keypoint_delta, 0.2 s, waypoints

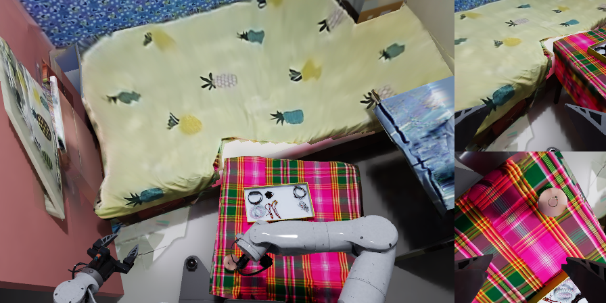R 81 1175 173, 1 100 0, -74 1 67, 78. L -363 1107 197, 33 59 74, 91 2 -42, 79. Camera 1357, -1 90 44, 100 1 0

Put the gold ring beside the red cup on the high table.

done
